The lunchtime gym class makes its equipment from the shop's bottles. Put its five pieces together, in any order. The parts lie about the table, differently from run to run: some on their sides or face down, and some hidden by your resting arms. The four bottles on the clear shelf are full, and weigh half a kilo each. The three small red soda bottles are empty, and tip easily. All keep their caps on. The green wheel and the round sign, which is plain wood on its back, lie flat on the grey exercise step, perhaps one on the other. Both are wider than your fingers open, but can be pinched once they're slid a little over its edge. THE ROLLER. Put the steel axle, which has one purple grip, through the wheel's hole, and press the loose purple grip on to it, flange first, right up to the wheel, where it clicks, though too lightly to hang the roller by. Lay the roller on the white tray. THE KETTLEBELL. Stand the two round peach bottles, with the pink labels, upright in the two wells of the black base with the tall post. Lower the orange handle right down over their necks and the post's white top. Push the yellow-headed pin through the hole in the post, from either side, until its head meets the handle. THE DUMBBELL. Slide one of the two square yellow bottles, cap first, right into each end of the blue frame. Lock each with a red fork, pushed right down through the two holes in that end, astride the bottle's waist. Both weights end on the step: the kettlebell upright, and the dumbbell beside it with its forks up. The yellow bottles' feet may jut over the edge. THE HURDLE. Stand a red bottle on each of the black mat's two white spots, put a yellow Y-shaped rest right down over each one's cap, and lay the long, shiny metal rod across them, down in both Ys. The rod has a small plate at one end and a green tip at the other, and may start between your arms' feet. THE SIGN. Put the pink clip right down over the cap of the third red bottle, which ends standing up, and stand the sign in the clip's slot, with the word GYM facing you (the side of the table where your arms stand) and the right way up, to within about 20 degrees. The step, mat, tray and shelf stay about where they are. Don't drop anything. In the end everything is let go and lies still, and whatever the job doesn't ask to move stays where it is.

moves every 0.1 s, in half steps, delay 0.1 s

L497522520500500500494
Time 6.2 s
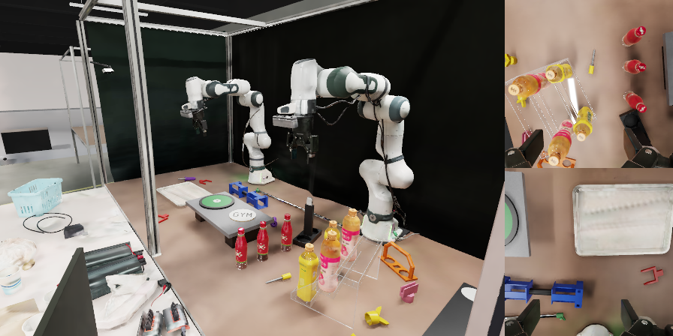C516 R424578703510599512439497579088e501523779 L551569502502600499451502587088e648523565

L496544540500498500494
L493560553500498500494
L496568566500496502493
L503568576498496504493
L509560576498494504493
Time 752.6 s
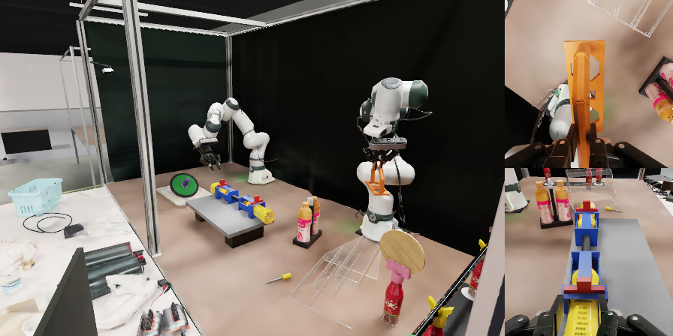C516 R451622662549561437421499438041e457547810 L633582530511595531402505519017e672530615

L426486561499520512490
L426488563499518510490
L422492567501518512490
L412492573501520512490
L430494562501516510490
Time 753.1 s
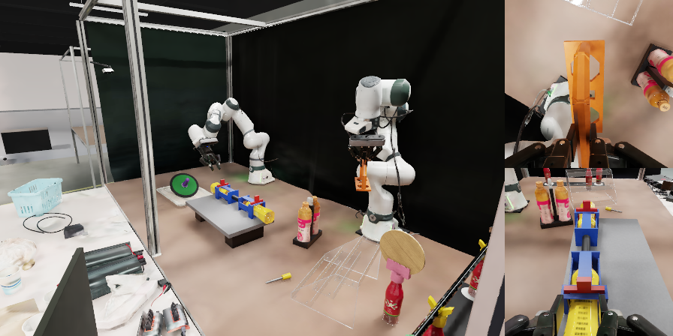C516 R451622662549561437421499438041e457547810 L621580538514595529405505530017e673530615

L428494563503516510490
L424494565503518510490
L412494571505520512490
L427496559505516510490
L423496559507514510490
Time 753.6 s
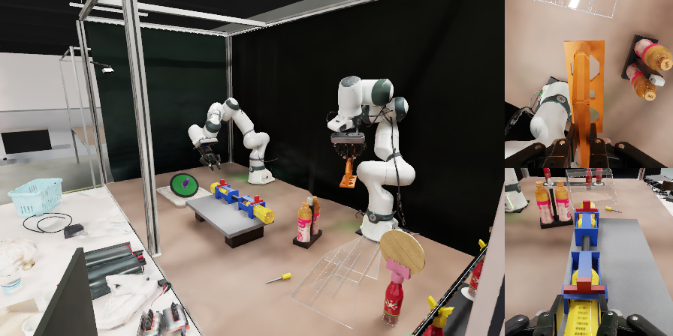C516 R451622662549561437421499438041e457547810 L610580548517595526409505541017e673530616

L417498559507514510490
L406498564509516509490
L421498551508512507490
L417500553508512507490
L411502555509510509490
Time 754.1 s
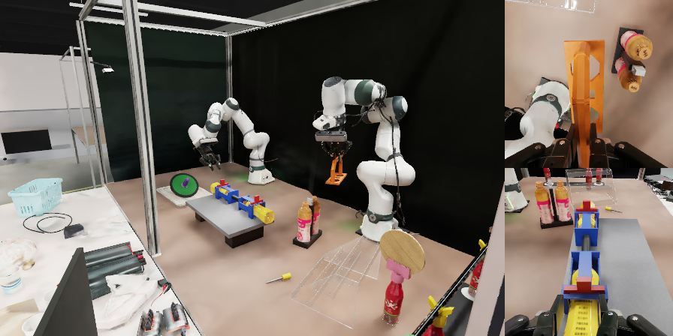C516 R451622662549561437421499438041e457547810 L600580556520595525412506548017e672530615

L400504562509512509490
L417502551507510510490
L417510553509510509490
L413516555509508509490e494482460
L406524562509510509490
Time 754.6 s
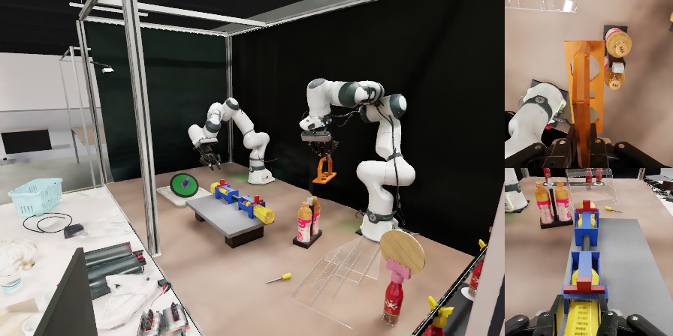C516 R451622662549561437421499438041e457547810 L588582564522595524416506553017e669528611

L421548555511510509490
L439564546511510509490
L458566533510506507490
L472568526510502507490
L479564523509500509490
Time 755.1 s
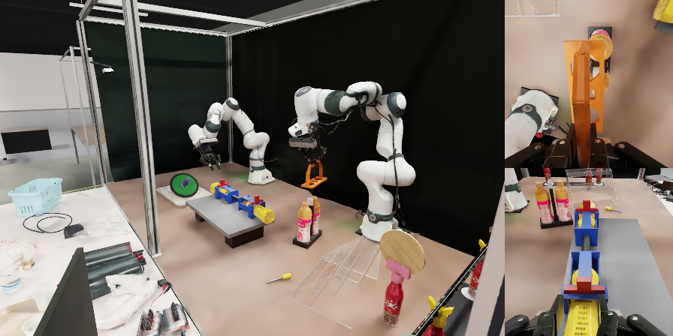C516 R451622662549561437421499438041e457547810 L579590569524594523419506558017e667526607

L483552523509500509490
L485546523507500510490
L485540523507502510490
L485532523507502512490
L485530521507502512490
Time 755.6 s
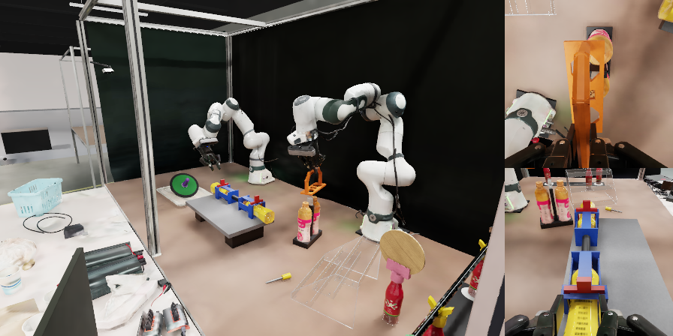C516 R451622662549561437421499438041e457547810 L578598569524594524419506558017e667525606

L485528521507502512490
L485528521507502512490
L487526521507502512490
L487526521507502510490
L487526519507502510490
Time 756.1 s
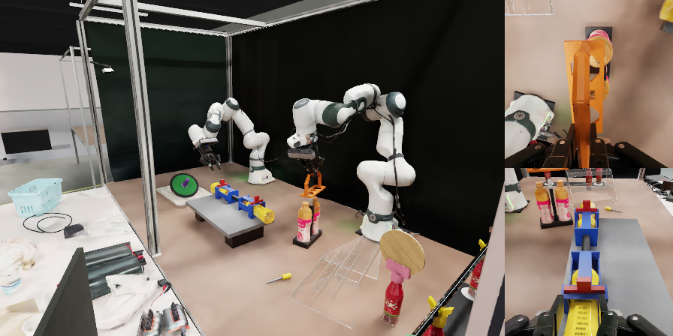C516 R451622662549561437421499438041e457547810 L578601569524594524419506558017e667525606

L487522519507502512490
L485518519507502512490
L485514519509502511490
L485512519509502511490
L485512519507502512490
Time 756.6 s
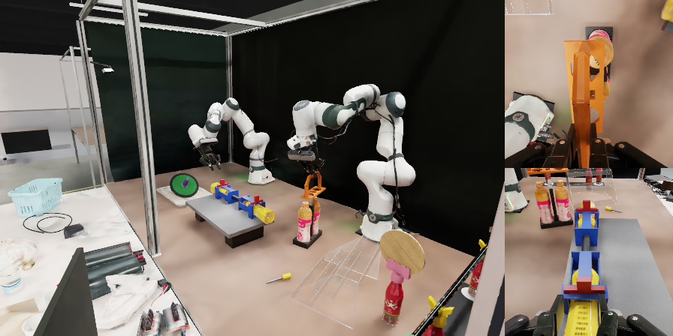C516 R451622662549561437421500438041e457547810 L578603569524594524419506558017e667526606

L487512519507502512490
L487512519507502512490
L487512519507502512490
L487512519507502512490
L487510519507502512490
L491508515506504508490
L498504508504502506490
L498500504502502506490
L498500504502502506490
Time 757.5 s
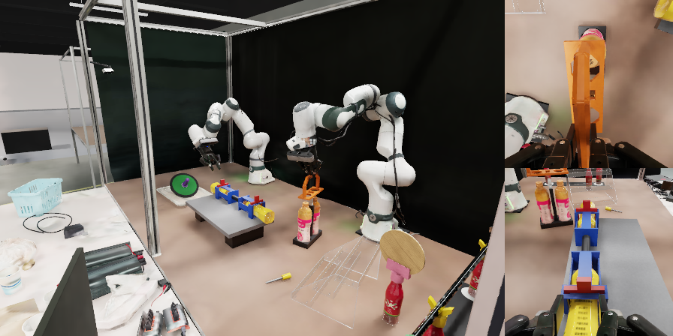C516 R451622662549561437421499438041e457547810 L577604571522594526419503558017e667525606

L498500504502502506490
L498500504502502506490
hold
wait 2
L504498500
L504498500
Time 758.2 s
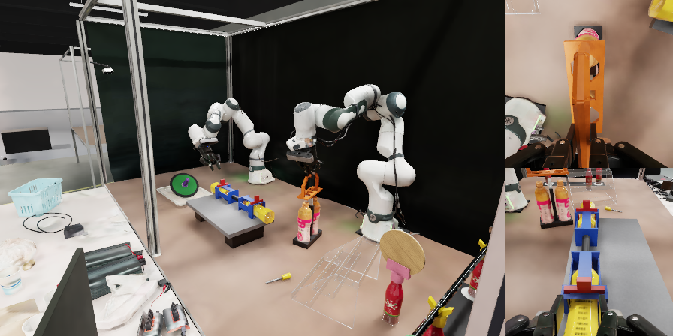C516 R451622662549561437421499438041e457547810 L576604572520594528419500559017e667525606

L504498500
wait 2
L504508500
L504516500
L502520500
L502522500
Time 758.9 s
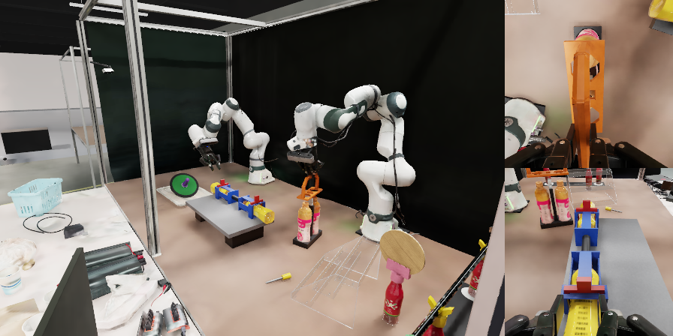C516 R451622662549561437421499438041e457547810 L576605572520594527419500559017e668526607

L500520500
L500518502
L500520502
L498522502
L498526502
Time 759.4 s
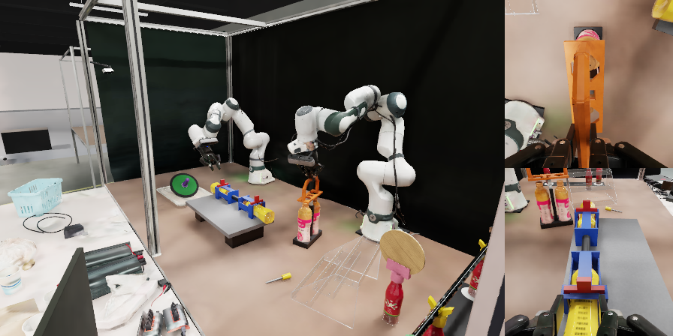C516 R451622662549561437421500438041e457547810 L577609571519594528419499558017e668526607

L498528504
L498528504
L498528504
L498530502
L498528502
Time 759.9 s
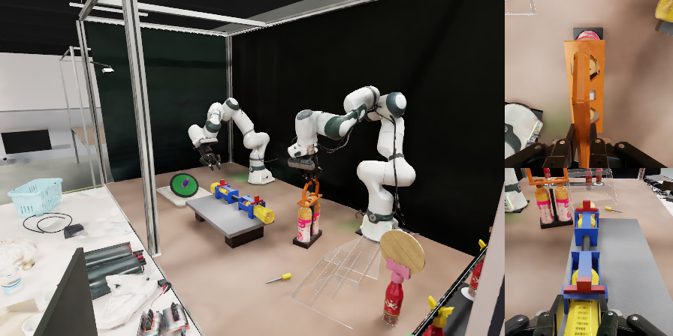C516 R451622662549561437421500438041e457547810 L577613571519594527419499558017e668526607

L496522502
L496522502
L496522502
L496522502
L496520502
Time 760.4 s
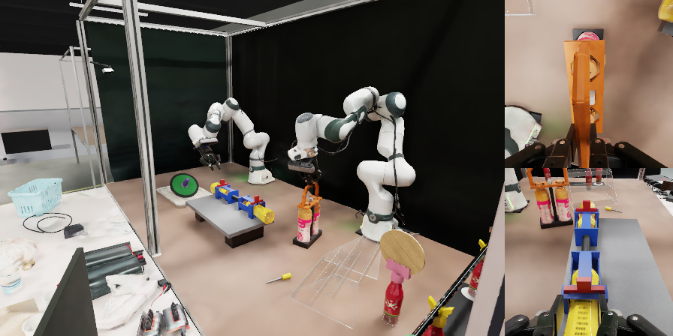C516 R451622662549561437421500438041e457547810 L577616572518595527419499558017e668526607

L496520502
L496516502
L496512502
L496510502
L496508502
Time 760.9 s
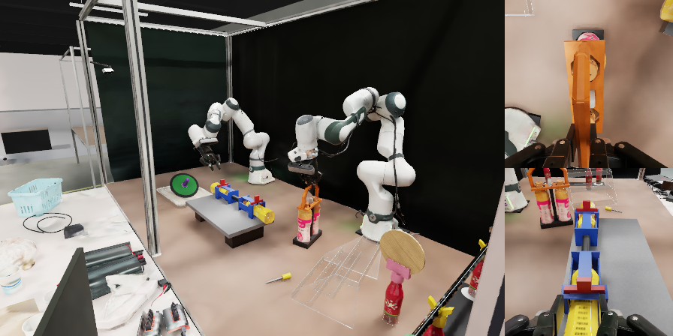C516 R451622662549561437421499438041e457547810 L577618572518595526419499558017e668526607

L496506500
L496506500
L496506500
L496506500
L496506500
L496506500
L496504500
L496504500
L496504500
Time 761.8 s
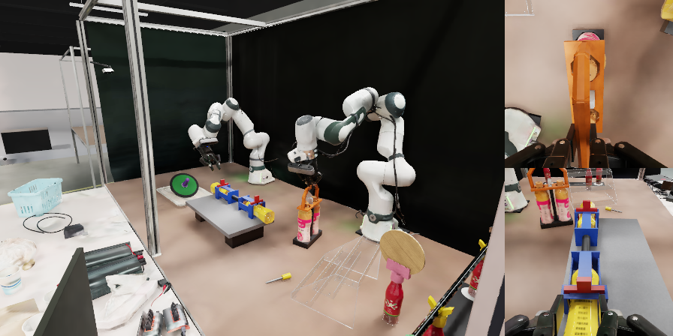C516 R451622662549561437421500438041e457547810 L577619572518595526419500558017e668526608

L496504500
L496504500
L496504498
L496504500
L498504500
L498502500
L498502500
hold
L500500500
L500500500502500496516
L500500500502500496516
L500498500502502498516
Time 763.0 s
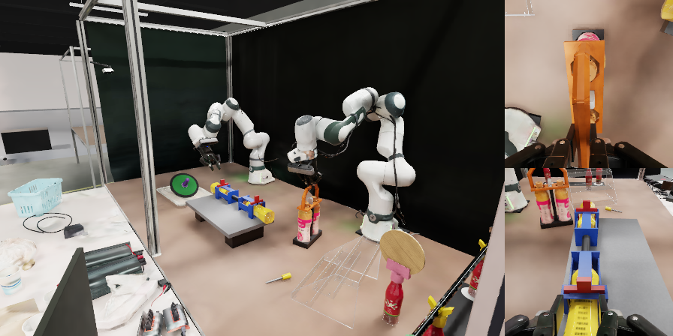C516 R451622662549561437421500438041e457547810 L577619572519595526419500558020e667526607

L500498500502502498511
L500494498
L500492496
L500490496
L500490496
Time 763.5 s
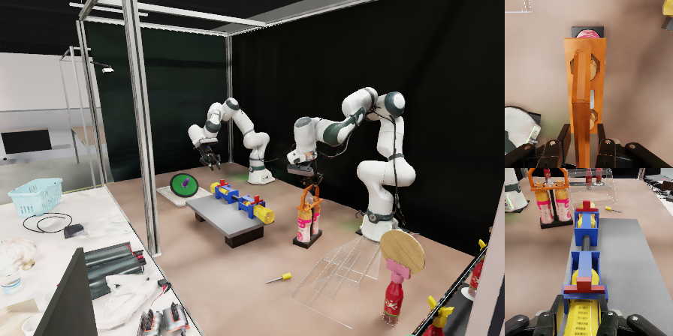C516 R451622662549561437421500438041e457547810 L577620572520594527419500559033e667526606

L500490496
L500490496
L500490496
L500484494
L502478492
L499466488
L499456484
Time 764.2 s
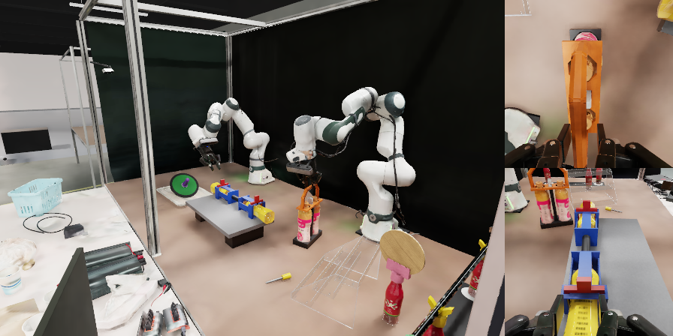C516 R451622662549561437421500438041e457547810 L575618572519594527419499559033e666525606

L497434476
L494418470
L481408443
L469408418498502498500
L462432404498506500500
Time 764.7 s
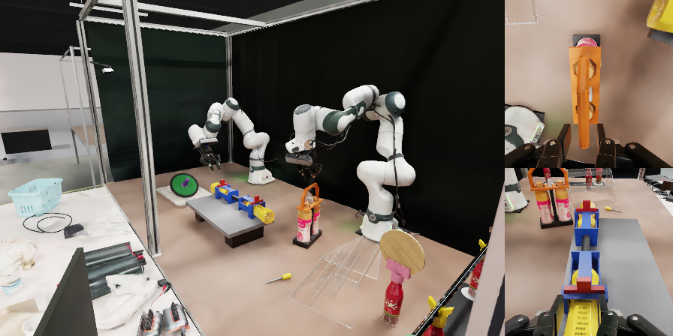C516 R451622662549561437421500438041e457547810 L573606567518595526419499559033e665525604

L462456402502508502500
L462476406502510502500
L474488435502506500500
L472492436500508502500
L470494430496510504500
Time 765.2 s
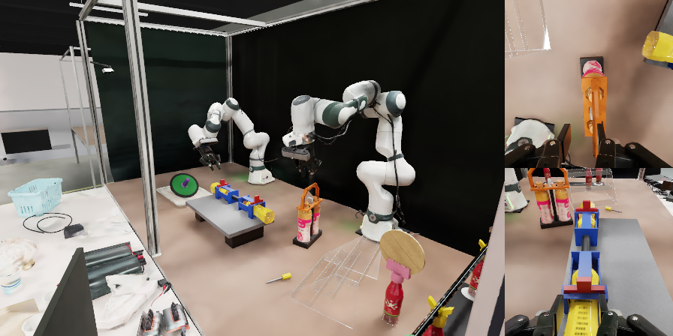C516 R451622662549561437421500438041e457547810 L567598551516596525421497562033e659522593

L465494416494512506500
L472496434494510506500
L468500430494512508505
L465506424493514508505
L461510414493516510505
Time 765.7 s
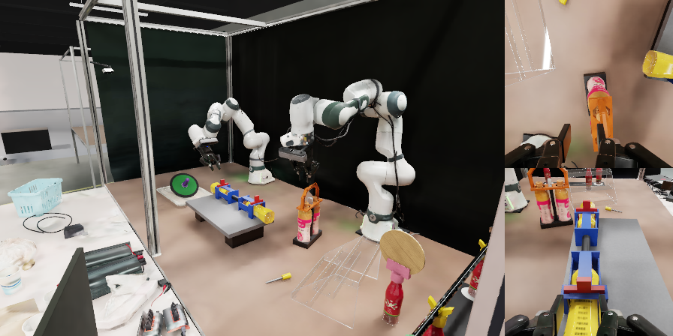C516 R451622662549561437421500438041e457547810 L562597538513597522425495566035e655521584

L470508436494512508500
L468516434494512508500
L468526428491516511500
L463532420489518513500
L472524442491514509500
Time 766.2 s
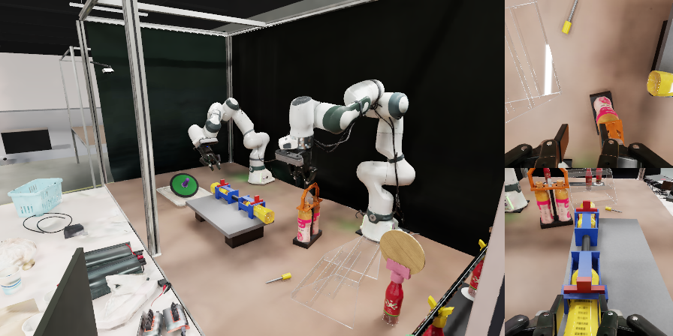C516 R451622662549561437421500438041e457547810 L556600524507598518432492573038e652521576

L475536443491516509500
L472546442489518511500
L470558436487520515500
L481550453491516511500
L488562461489516509500
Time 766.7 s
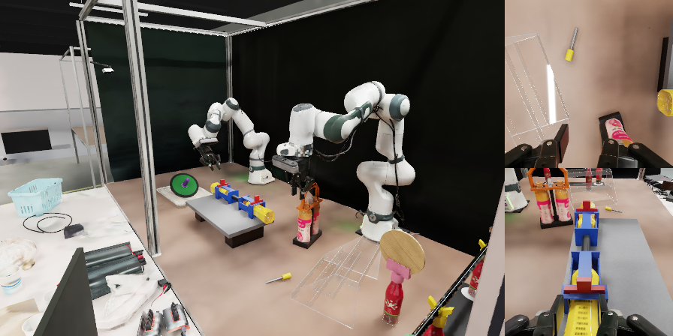C516 R451622662549561437421500438041e457547810 L551607513500599512440490580038e650522569

L490570463487518509500
L488582461485520511500
L494566472486514507500
L497572476488514507500
L497578476486516507500
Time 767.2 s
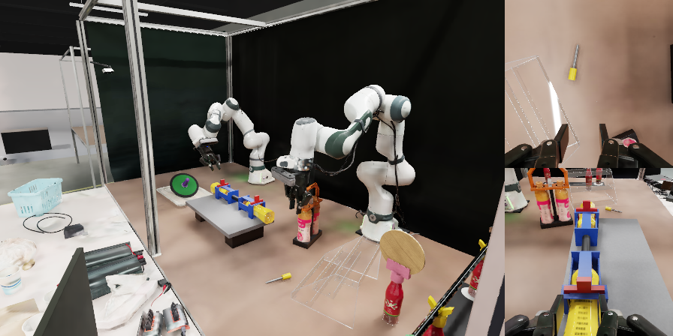C516 R451622662549561437421500438041e457547810 L547619506494600508449491585038e649523565

L496588474485518509500
L499572482488512505500
L499576484488512505500
L497580484488512505500
L495590482486514507500
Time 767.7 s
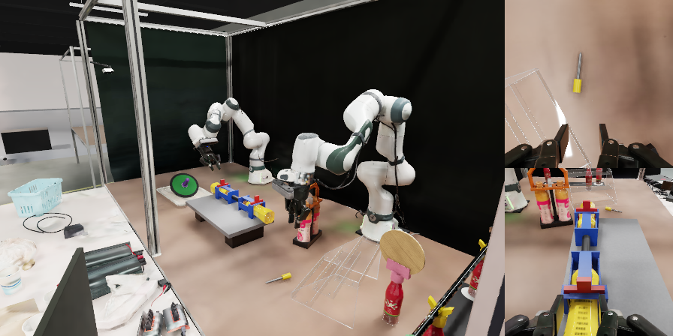C516 R451622662549561437421500438041e457547810 L546633502490599502456493590038e648524560

L497572488490512505500
L497576490492510504500
L495580486490510505500
L493588484490510505500
L494572492492508504500
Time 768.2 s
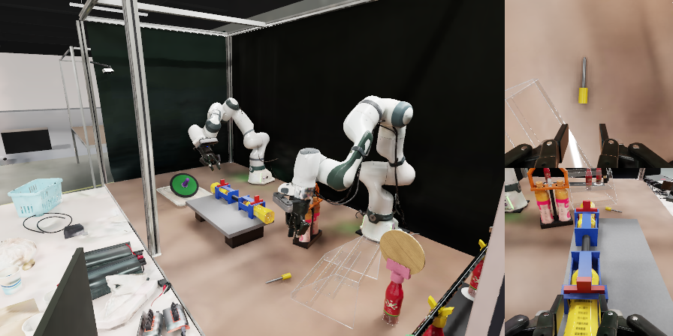C516 R451622662549561437421499438041e457547810 L545647498487599498463497593038e645527553

L490568499494506504500e474518474
L488560501494504504500e473518480
L490556501492506502500
L492548502492506502500
L494538502494504502500
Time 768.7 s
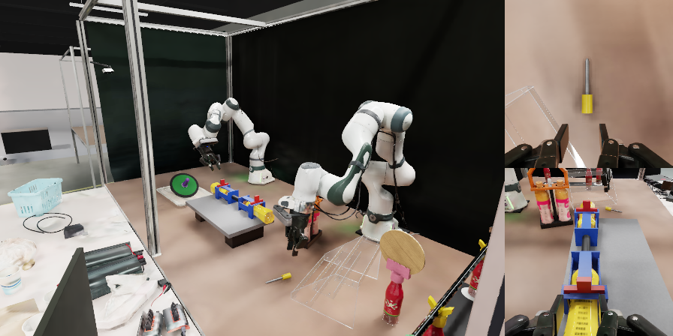C516 R451622662549561437421499438041e457547810 L544659496484599497466498594038e642531546

L494532502494502502500
L496526504
L494524506
L494522506
L492522506
